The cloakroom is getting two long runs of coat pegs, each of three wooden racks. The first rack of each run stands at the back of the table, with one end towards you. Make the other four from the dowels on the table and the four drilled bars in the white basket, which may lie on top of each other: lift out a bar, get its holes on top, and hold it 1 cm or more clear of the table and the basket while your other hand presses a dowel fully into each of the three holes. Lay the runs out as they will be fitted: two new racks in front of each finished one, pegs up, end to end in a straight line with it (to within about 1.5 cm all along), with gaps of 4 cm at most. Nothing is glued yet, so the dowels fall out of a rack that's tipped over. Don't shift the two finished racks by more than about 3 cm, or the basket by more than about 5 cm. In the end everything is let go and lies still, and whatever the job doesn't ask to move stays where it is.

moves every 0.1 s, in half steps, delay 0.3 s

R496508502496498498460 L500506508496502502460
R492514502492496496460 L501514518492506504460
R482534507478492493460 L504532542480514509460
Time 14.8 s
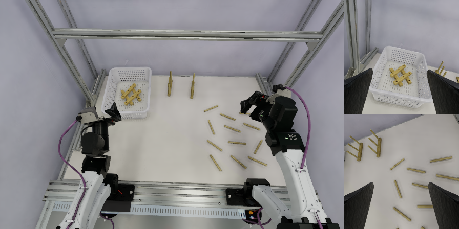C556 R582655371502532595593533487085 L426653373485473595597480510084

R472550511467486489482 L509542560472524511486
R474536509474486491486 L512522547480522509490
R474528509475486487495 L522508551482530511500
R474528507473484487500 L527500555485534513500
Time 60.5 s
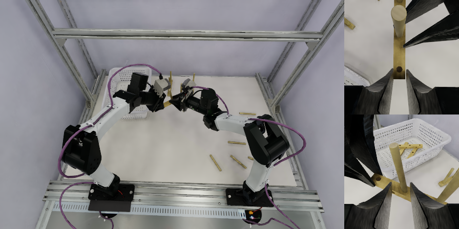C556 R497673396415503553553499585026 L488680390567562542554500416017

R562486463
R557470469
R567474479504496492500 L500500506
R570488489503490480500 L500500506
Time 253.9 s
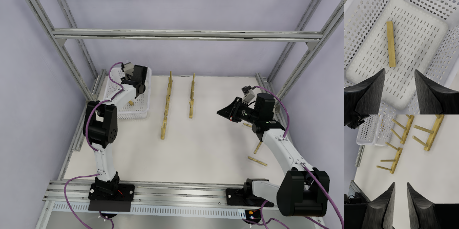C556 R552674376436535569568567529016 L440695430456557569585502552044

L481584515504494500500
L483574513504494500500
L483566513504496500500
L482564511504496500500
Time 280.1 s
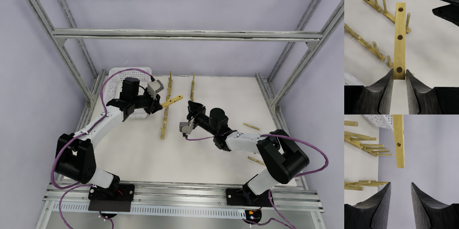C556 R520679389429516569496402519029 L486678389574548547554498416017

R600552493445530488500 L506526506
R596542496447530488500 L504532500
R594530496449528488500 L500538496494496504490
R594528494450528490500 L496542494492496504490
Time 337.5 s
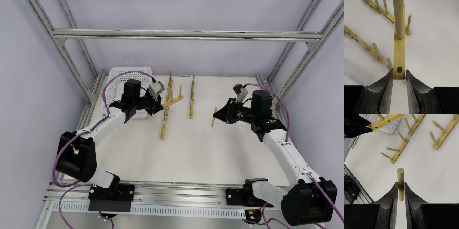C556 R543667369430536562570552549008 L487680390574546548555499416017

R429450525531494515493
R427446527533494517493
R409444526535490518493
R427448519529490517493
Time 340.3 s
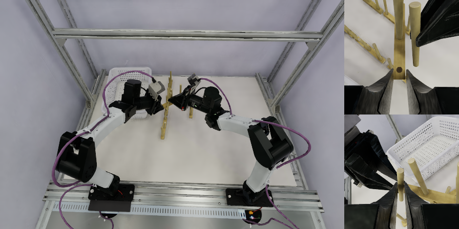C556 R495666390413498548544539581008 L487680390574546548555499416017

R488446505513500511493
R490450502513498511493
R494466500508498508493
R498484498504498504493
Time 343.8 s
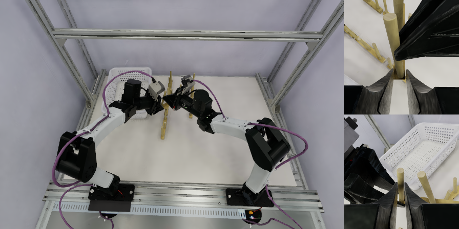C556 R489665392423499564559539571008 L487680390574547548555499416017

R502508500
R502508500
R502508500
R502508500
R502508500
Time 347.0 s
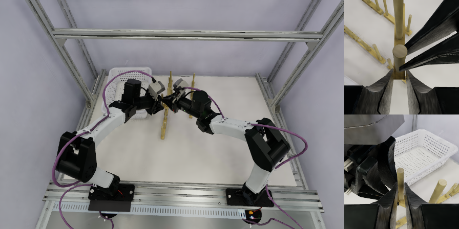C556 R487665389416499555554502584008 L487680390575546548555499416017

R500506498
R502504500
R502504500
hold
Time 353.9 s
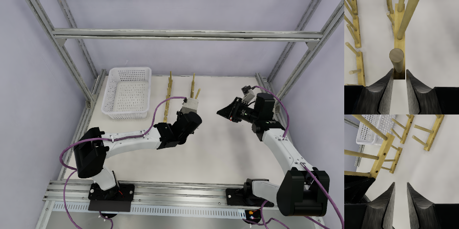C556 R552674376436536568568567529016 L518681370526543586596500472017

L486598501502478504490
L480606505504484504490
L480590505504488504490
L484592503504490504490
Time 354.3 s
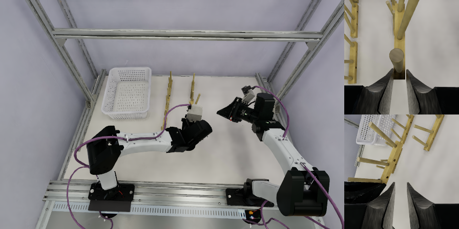C556 R552674376436536568568567529016 L521689368518544588598500480017

L488588505506490500490
L488576505506490500490
L482582503504492502490
L484574503504492502490
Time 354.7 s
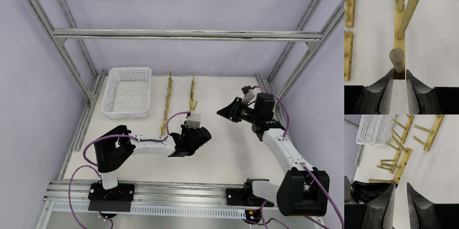C556 R552674376436536568568567529016 L520703368515545588599501483017

L484568503506492500490
L484566503504492502490
L480558503502492504490
L480546503502492504490
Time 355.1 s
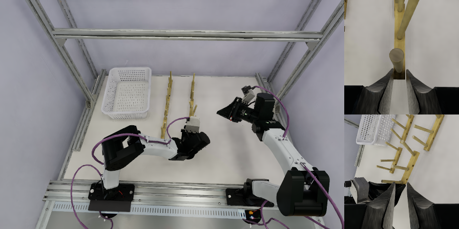C556 R552674376436535568568567529016 L520712368515545588599500483017

L478540501502492504490
L476540501500492504490
L474544499500492506490
L472546499500494506490
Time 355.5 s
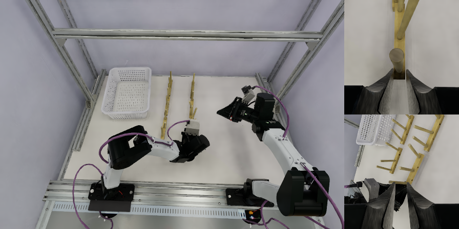C556 R552674376436535569568567529016 L521717368515545588599499484017

L472548497498494508490
L472546499498494508490
L476538497498494508490
L478532497500496506490
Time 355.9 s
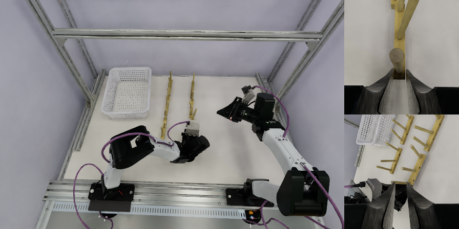C556 R552674376436535569568567529016 L521719368515545588599499484017

L478526497500496506490
L478526499500496506490
L476528499500494506490
L476528497500496508490
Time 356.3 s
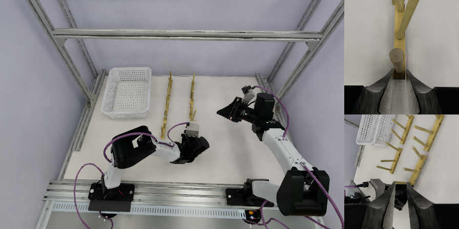C556 R552674376436535569568567529016 L521721368514546588599499484017

L476526497500496508490
L482516499500496506490
L488504503
L492504500
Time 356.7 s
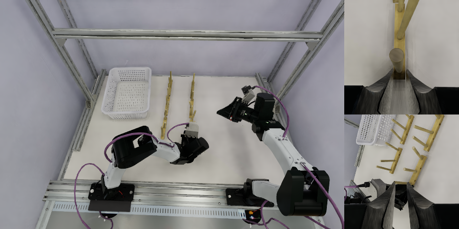C556 R552674376436535569568567529016 L519724367513546588599501485017

L492504500
L494504500
L494504498
L494504498
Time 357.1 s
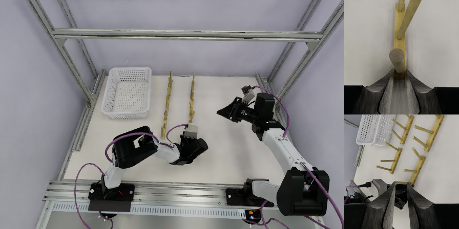C556 R552674376436535569568567529016 L519724368512546588599501486017

L496504498
L496504498
L496504498
L496504498
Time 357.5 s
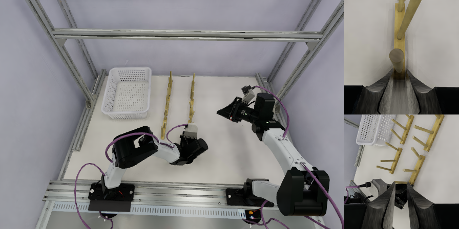C556 R552674376436535569568567529016 L519724368512545588599501486017

L496504498
L498502498
L498502498
L498502498
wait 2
L498502498498500502528
L498502498498500502528
L498502498498500502526
L510502498498504496500
L512502497496504494500
L512502497496504494500
L510502498498504496500
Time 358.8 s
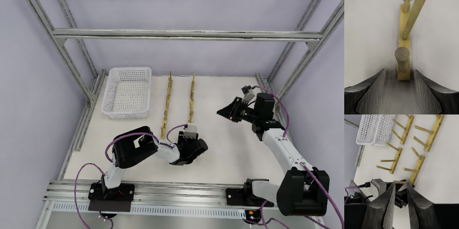C556 R552674376436535569568567529016 L517724368508545589599504489044

L510502498498504496500
L510502498498504496500
L509490488498504496500
L507478478
L505444468
L498412460
L498366464
L499324480508496494500
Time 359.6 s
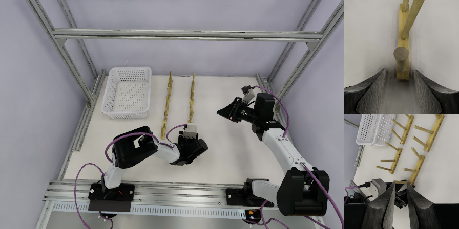C556 R552674376436535569568567529016 L517724367510547588599503487044

L502346500512492489500
L496342504512490491500
L488348499510492498500
L452352504508494502500
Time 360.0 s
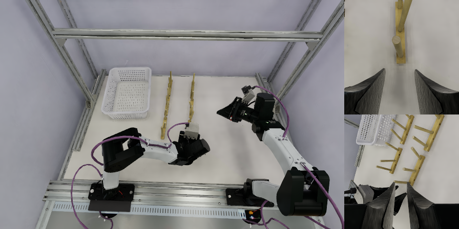C556 R552674376436535569568567529016 L518712361513551585598504483044

L420346512510496496500
L423382514512496495500
L413422520510496500500
L407466524508498508500
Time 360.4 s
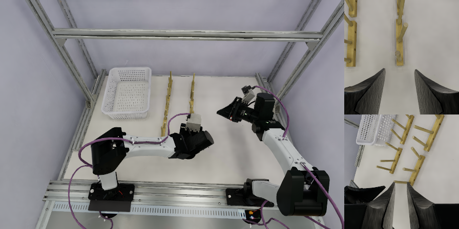C556 R552674376436535569568567529016 L516693359514551585598501482044

L395490525505500512500
L415476526508500506500
L425458527510500498500
L427456527512502495500
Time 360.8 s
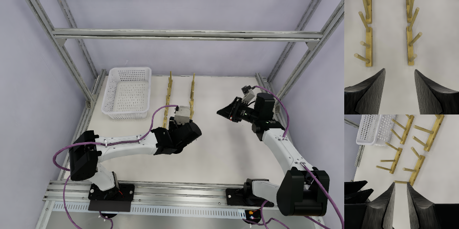C556 R552674376436535569568567529016 L503687361514553583598502482044

L413464530510502498500
L429462529512500495500
L435458529512502495500
L433462529512504495500
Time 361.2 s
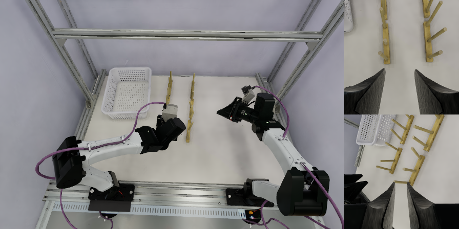C556 R552674376436535569568567529016 L490687363514556582598503481044

L415468532512504497500
L431464529514504497500
L437462527514506497500
L439464529512508499500
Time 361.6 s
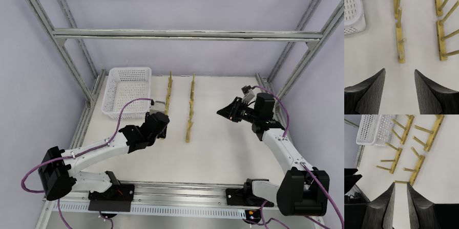C556 R552674376436535569568567529016 L478686366516558580598501480044

L429470529512506501500
L435468527512504501500
L449470520512508501500
L461476516512508503500
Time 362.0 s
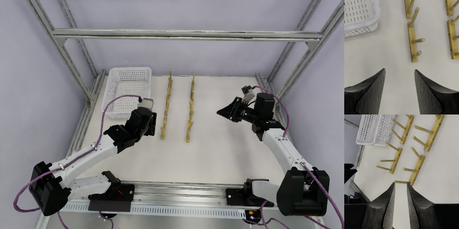C556 R552674376436535569568567529016 L467684369518558580598499479044

L461480516510506504500
L465480514510504504500
L471476513512502503500
L473476513512502503500
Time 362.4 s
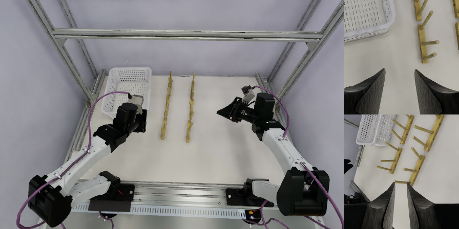C556 R552674376436535569568567529016 L460683370520558579597498477044

L475476513514500505500
L471476515512500505500
L471478515512498505500
L475478515512498505500
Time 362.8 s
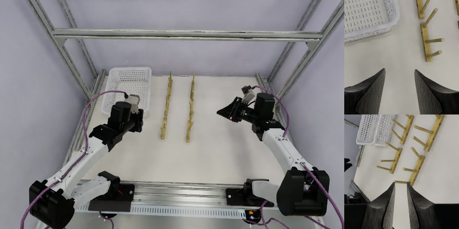C556 R552674376436535569568567529016 L457683371523559578597497475044

L481476515514498503500
L487474513514498503500
L487474515516496503500
L487474515516496505500
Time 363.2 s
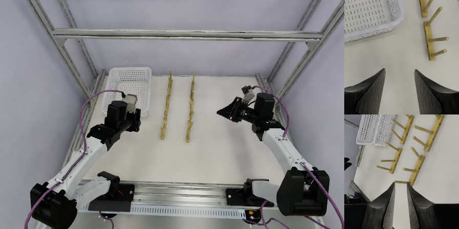C556 R552674376436535569568567529016 L455683371523560577596497474044

L487474515516496505500
L487476515514494503500
L491480514512494503500
L491486514508494502500
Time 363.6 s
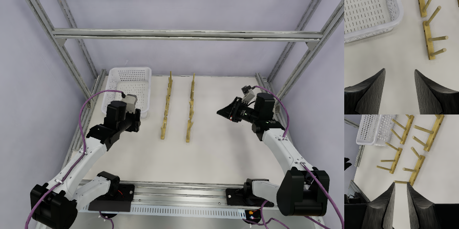C556 R552674376436535569568567529016 L455683371524559577596497472044

L494492510506496502500
L498496506
hold
hold
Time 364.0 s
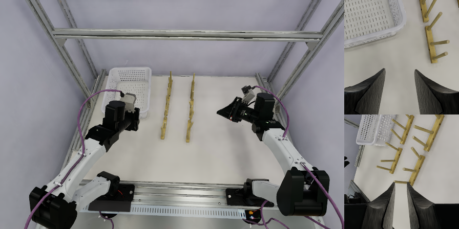C556 R552674376436535569568567529016 L454680372522555581597500474044

hold
L502504498
L502504498
L502502498
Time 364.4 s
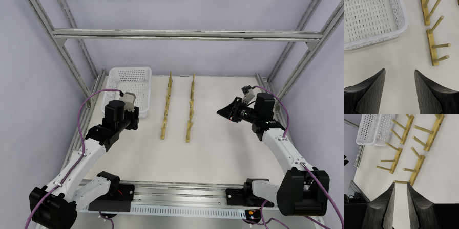C556 R552674376436535569568567529016 L453680373521554582597500475044

hold
hold
hold
hold
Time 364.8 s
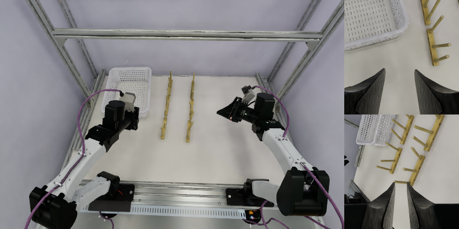C556 R552674376436535569568567529016 L453680373521554581597500475044

hold
hold
hold
hold
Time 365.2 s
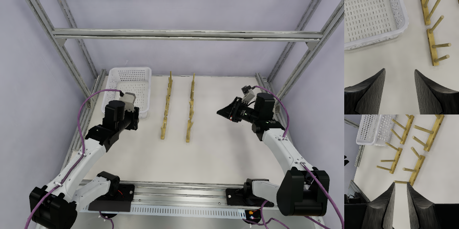C556 R552674376436535569568567529016 L453680373521554581597500475044

hold
hold
hold
hold
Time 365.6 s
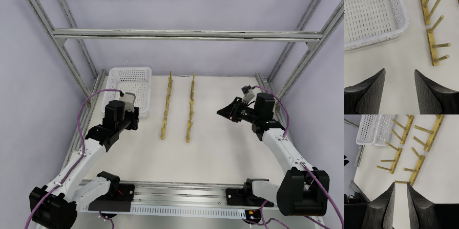C556 R552674376436535569568567529016 L453680373521554581597500475044

done
